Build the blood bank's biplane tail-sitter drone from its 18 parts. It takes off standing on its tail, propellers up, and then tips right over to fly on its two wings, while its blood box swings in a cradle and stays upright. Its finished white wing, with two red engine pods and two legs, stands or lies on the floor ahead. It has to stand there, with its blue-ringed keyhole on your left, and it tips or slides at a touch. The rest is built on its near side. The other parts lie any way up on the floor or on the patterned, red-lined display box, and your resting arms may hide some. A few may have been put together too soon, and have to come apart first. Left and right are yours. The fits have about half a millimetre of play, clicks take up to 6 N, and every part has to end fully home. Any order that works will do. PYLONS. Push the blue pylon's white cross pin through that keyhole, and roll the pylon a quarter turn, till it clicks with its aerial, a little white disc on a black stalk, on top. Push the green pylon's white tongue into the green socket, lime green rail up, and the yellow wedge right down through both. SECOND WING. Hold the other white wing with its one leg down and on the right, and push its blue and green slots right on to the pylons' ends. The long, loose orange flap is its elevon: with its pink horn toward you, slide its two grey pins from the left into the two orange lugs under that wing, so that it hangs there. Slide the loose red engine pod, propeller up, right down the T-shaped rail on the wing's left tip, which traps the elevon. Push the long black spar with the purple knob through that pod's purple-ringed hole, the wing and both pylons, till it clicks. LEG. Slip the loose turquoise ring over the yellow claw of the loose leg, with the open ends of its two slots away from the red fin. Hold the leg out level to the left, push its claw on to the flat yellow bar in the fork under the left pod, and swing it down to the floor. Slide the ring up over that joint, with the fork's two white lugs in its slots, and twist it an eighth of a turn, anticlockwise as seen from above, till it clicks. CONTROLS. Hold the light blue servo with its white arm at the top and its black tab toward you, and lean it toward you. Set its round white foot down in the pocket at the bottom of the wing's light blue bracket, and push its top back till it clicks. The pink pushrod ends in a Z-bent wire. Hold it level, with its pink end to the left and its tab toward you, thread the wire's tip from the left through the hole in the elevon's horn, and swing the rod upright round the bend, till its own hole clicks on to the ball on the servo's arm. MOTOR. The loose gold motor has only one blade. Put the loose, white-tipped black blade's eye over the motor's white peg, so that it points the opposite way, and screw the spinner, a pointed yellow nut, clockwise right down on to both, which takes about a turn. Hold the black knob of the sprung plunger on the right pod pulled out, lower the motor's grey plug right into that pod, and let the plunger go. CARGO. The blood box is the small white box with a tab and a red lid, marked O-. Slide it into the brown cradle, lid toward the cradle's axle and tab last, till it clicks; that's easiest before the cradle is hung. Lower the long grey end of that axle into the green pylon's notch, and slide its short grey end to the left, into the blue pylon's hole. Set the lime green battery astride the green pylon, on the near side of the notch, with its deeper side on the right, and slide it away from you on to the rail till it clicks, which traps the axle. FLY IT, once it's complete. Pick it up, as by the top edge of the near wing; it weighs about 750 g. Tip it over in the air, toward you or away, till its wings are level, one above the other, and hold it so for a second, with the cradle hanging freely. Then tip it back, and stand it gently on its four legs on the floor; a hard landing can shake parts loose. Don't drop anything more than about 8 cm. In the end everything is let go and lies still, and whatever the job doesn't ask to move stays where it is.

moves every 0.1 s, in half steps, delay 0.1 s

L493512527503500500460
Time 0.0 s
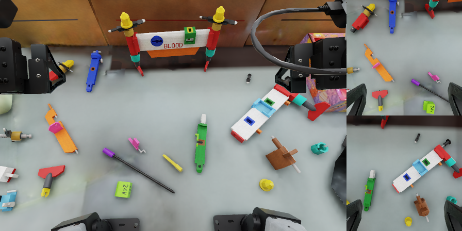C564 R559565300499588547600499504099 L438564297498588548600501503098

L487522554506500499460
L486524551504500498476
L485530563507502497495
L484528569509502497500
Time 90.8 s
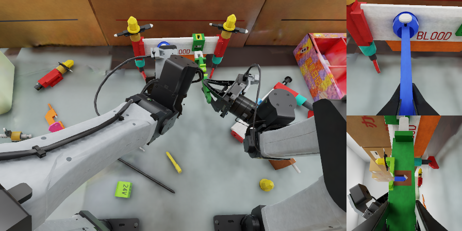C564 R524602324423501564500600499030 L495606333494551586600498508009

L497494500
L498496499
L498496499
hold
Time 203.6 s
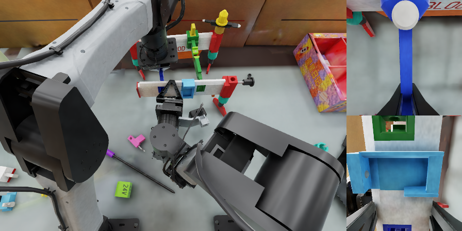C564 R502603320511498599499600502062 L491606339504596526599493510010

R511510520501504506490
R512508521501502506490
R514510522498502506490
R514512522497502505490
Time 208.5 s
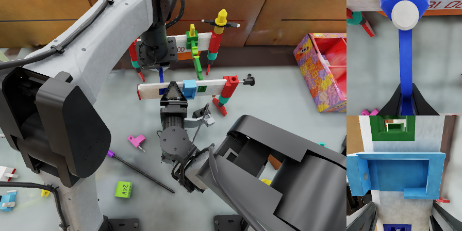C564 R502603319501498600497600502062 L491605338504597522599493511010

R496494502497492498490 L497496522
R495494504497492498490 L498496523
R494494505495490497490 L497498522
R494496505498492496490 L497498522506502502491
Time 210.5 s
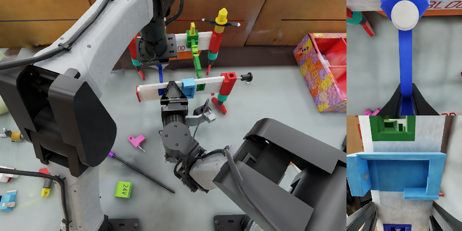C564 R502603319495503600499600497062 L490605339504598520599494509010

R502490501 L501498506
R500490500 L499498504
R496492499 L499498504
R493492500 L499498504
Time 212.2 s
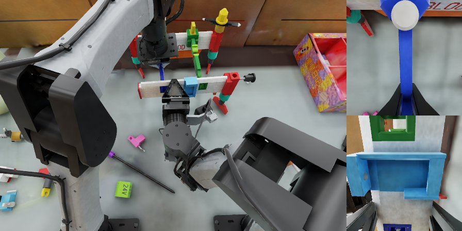C564 R503602320498501600497600499062 L491605341505597522599493511010

R490496490 L499500492
R497496498 L499500492
R502496504 L497500493
R505494503 L497500493
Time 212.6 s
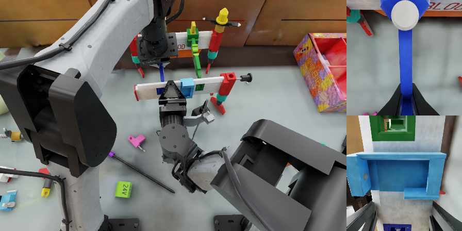C564 R501602319496501600498600499062 L491605341505597522599493510010

R503496502 L497500493
R504498501 L497500493
R504496501 L497500493
R504496501 L499500494
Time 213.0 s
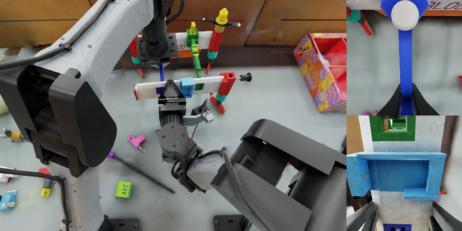C564 R500601319496501600498600499062 L491605340504597522599493511010

R503496500 L500500497
R503494500 L500498497
R503492500
R503492500
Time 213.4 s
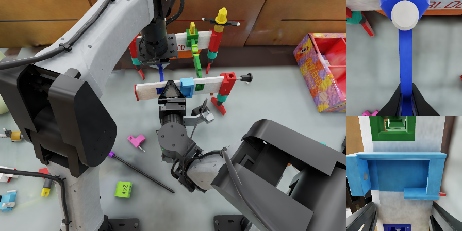C564 R501602319497502600499600498062 L491605340504598521599494511010

R500496500
hold
hold
hold
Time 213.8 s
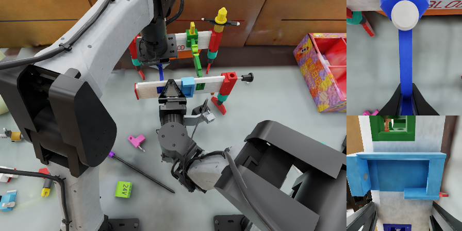C564 R501601319498501600498600499062 L491605340504598521599494511010

R504502498
R507502497
R507502500
R507502505
R505502503
R503502502
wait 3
R502502501
R500502503
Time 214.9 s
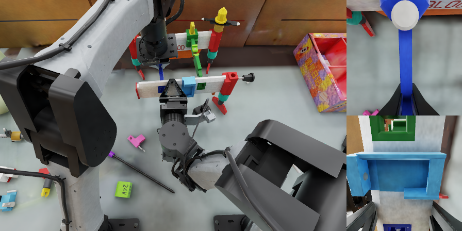C564 R502601319498501600498600499062 L491605340504598521599494511010

R500502503
R500502503
R499502504
R499502504
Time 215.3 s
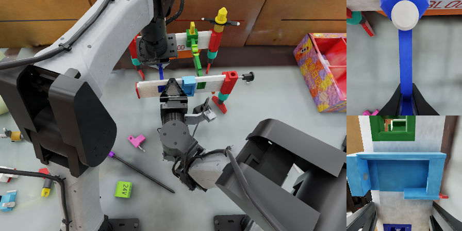C564 R502601320498501600498600499062 L491605340504598521599494511010

R499502504
R499502504
R498502506502498501490
R495500507
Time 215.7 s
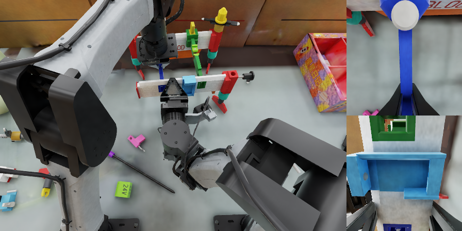C564 R502601320497501600498600499062 L491605340504598521599494511010

R495502507
R497504508499500502490
R496504509
R495506511
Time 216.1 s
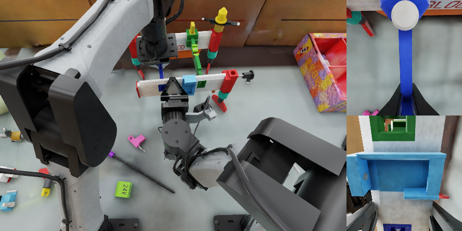C564 R502601321497501600498600499062 L491605340504598521599494511010

R495504511500502500490
R495504511503502500490
R495502511503500500490
R498502510
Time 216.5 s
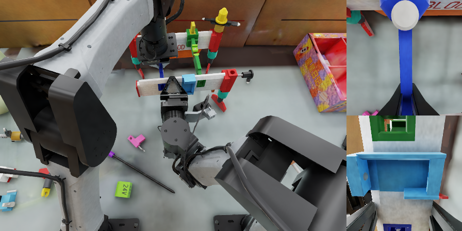C564 R502601322497501600497600499062 L491604340504598521599493511010

R498502510500498497490
R498502510
R498502510
R495502511500502500490
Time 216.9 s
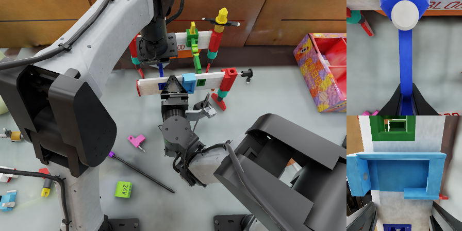C564 R502601322496501600498600499062 L491604340504598522599493511010

R495500511
R495500511
R495500511
R496500509
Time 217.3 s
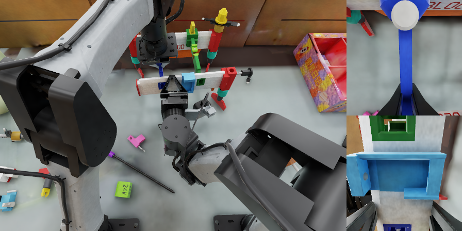C564 R502601323496502600498600498062 L490604340504597522599494511010

R496500509 L501502496
R496500509 L501502496
R496500509 L501502496
R497500508 L502502494
L501504491
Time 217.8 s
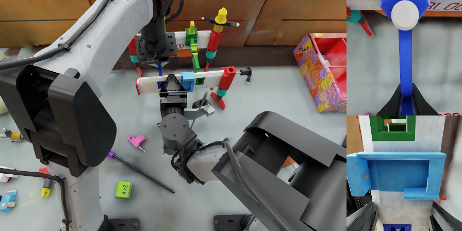C564 R501601324496501600498600498062 L490604341503597523599494511010

L504504491
L504504491
L506504492
L506504492
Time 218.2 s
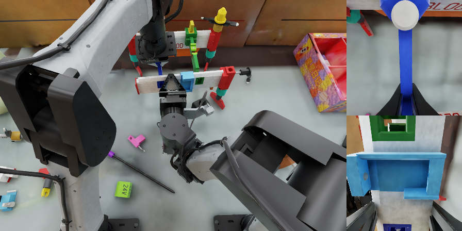C564 R501601324497501600498600499062 L490604342503597524599494511010

L504504491
L504504491
R497500493 L504504491
R495498487500500503490 L504502491
R495498482501502506490 L504502491
R493498478501504506490 L503502492
R497498483501504506490 L505502493
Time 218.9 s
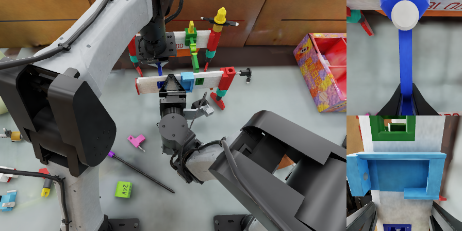C564 R501602324498501600498600499062 L490605341503597523599494511010

R499498487501502506490 L505500496
R500496493 L504498501
R497496493 L504498501
R495496494501496506490 L504498501
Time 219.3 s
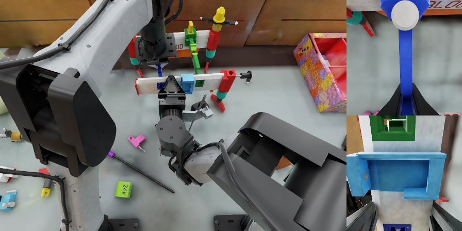C564 R501602323500501600498600499062 L490605340503598522599494512010

R495496497501496506490 L504498501
R497496498501496506490 L504498501
R497498500500498507490 L504498501
R496498502500500507490 L504498501
R495500504501500506490
R495498504
R494496505504498505490
R495496504503496502490
R497496505503494502490
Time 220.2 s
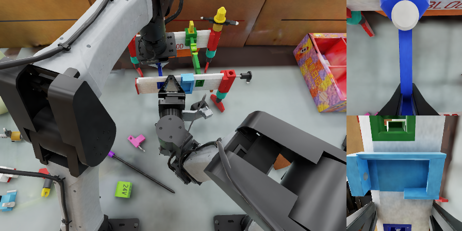C564 R501602323501501600497600499062 L490605341503597523599494511010

R495496507500494503490 L501500496
R494498508 L501500496
R494498505 L500500493
R492498504 L499500492
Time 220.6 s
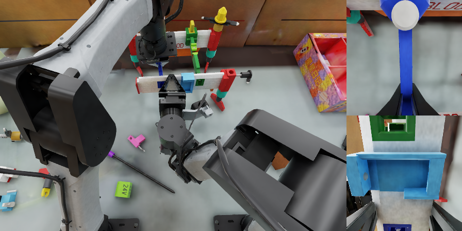C564 R501602324500500600497600500062 L490605342503597524599494511010

R492498504 L499500492
R492498504 L499500492
R492498504 L499502492
R492498504 L499502492
R493498503 L499500492
R493498503 L499500492
R493498503 L500502490
R493498503 L500502490
R493498503 L500500490
R493498503 L499500492
R493498503 L500502490
R493498495 L500500490
R494498488 L500502490
R494500484 L500502490
R495500482 L499502492
R494498477 L499500492
R495498472499496504490 L500500493
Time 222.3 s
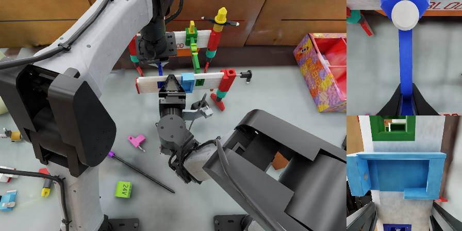C564 R501602324500500600497600500062 L490605341503597523599494511010

R496498471499496504490 L501500496
R498498474499496504490
R499498480
R498498482 L499498504
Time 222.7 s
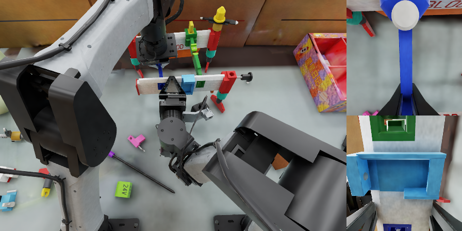C564 R501602322501500600496600500062 L490605340503598522599494512010

R498498482 L499498504
R498498482 L499498504
R498498482 L499498504
R498498486 L500498507
R497500491 L499498512
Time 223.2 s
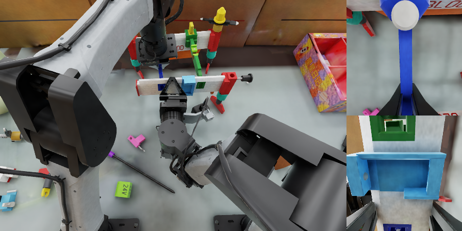C564 R502601321500500600495600500062 L490605339504598520599494512010

R497502493 L498500513
R496502495 L497500515507500500491
R498502496 L497500515507500500491
R497504498 L499502516507500500491
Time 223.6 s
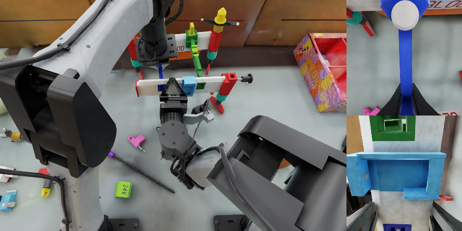C564 R502601320499500600494600500062 L490604339504598519599494511010

R498504499 L498502513
R498504499 L498502513
R498504499 L498502513
L498502513
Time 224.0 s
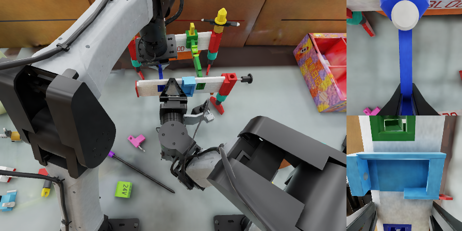C564 R501601320499500600494600500062 L490605338504598519599494511010

L498500513
L498500513
L496500512
L498500510
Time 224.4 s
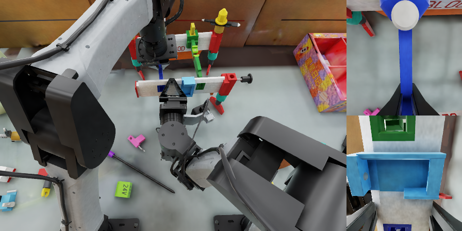C564 R501601320499500600494600500062 L491605339504598520599493510010

L496500509
L497500508
L495500507
L495500507
